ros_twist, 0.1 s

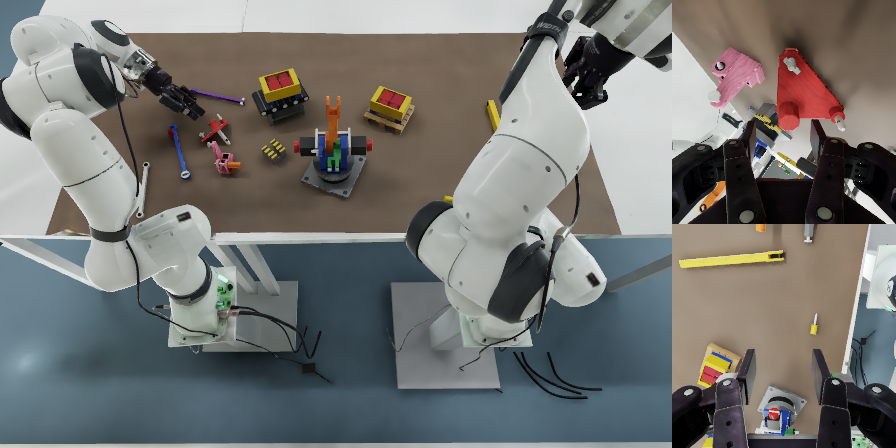R 272 -440 378, 13 6 -99, -99 1 -13, 47. L 490 447 81, -42 -74 -52, 82 -7 -56, 48. Camera -294 6 982, 42 2 -91, 1 -100 -2

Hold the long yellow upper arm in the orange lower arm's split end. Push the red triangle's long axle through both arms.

right_twist: {linear: {x: 0.031, y: -0.020, z: -0.141}, angular: {x: 0.12, y: -0.05, z: -0.75}}
right_gripper: {position: 0.047}
left_twist: {linear: {x: 0.000, y: 0.000, z: 0.000}, angular: {x: 0.00, y: 0.00, z: 0.00}}
left_gripper: {position: 0.048}
